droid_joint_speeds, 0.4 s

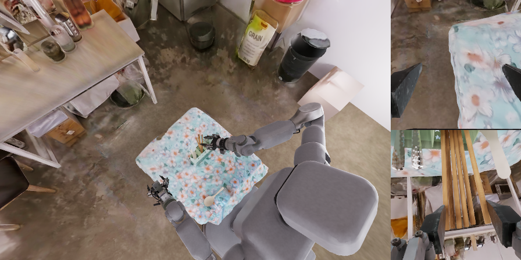R joints -32 27 -37 126 -98 13 -48, 459 -138 255, 74 22 -64, -24 97 7, 49. L joints 68 -72 -21 -101 -14 34 -2, 535 228 151, 80 -9 -59, -14 -99 -4, 88. Camera 216 200 1392, 26 -29 -92, -74 -67 0

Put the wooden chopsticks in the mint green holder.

[-0.01, -0.08, 0.01, 0.10, 0.03, -0.01, -0.03, 0.43, 0.00, 0.00, 0.00, 0.00, 0.00, 0.00, 0.00, 0.00]
